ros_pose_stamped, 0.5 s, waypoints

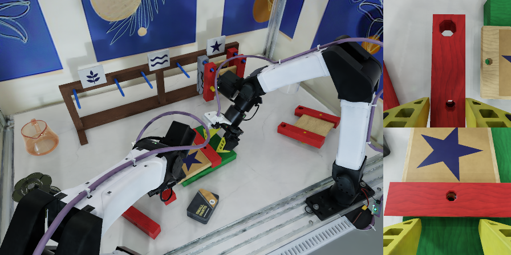R 292 -42 54, -9 64 -77, 99 15 0, 55. L 212 166 86, 50 0 -87, 15 -98 8, 32. Camera -200 257 693, 65 -29 -70, -41 -91 0
right_pose: {position: {x: 0.2920, y: -0.0422, z: 0.0537}, orientation: {x: -0.612, y: -0.713, z: -0.224, w: 0.259}}
right_gripper: {position: 0.0545}
left_pose: {position: {x: 0.2119, y: 0.1663, z: 0.0860}, orientation: {x: 0.963, y: 0.086, z: 0.256, w: 0.020}}
left_gripper: {position: 0.0325}

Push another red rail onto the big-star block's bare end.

right_gripper: {position: 0.0549}
left_pose: {position: {x: 0.2398, y: 0.1613, z: 0.0674}, orientation: {x: 0.963, y: 0.054, z: 0.262, w: 0.030}}
left_gripper: {position: 0.0000}
